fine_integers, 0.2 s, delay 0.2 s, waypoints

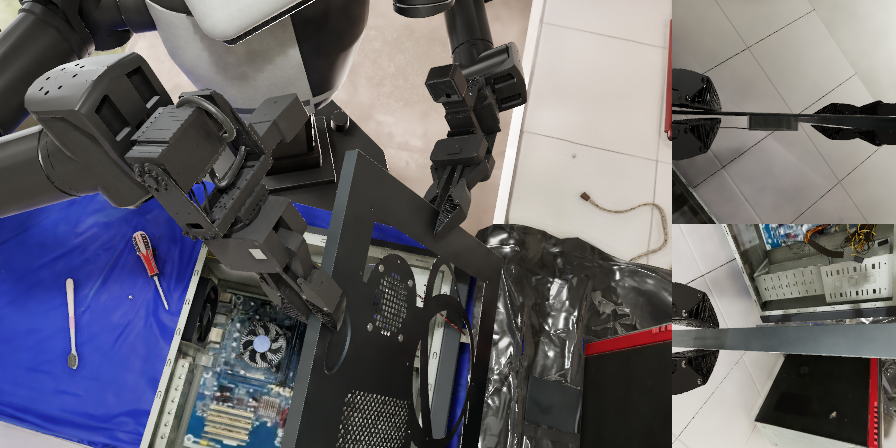R 480 10 565, 55 38 -74, 31 74 60, 18. L 363 183 422, 81 -53 25, -31 -75 -59, 5. Camera 579 4 1202, -31 5 -95, 18 98 0
48043,1043,56465,6628,24806,7486,1793,36267,18306,42180,-15433,10941,-24381,491

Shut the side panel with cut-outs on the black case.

46763,-1322,56514,6477,24955,7445,0,35445,16068,42052,-15380,11041,-24306,0
